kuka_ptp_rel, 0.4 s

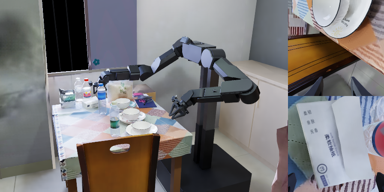R joints -54 19 21 -41 -16 10 68, 663 -331 85, 39 -13 -91, 16 -97 21, 99. L joints 4 -73 -42 129 0 0 -51, 330 313 137, 78 2 -63, -61 -22 -76, 33. Camera 974 1634 796, -31 -89 -34, -94 33 0

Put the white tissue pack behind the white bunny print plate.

R: PTP_REL {A1 -0.95, A2 0.30, A3 0.41, A4 5.27, A5 0.32, A6 1.63, A7 -4.32}
R: GRIP(99.8)
L: GRIP(34.0)
